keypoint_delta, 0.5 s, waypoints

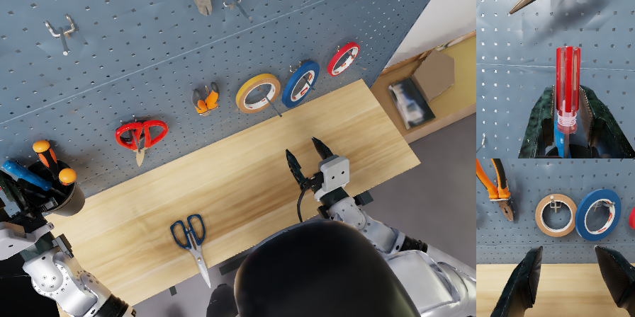R 130 602 229, -43 10 90, 90 0 43, 59. L -364 465 124, -48 -39 79, 86 -4 51, 22. Camera 821, 0 94 33, 100 0 0

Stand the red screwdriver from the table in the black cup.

R500500500496500498504500502 L502537501483501489521500512
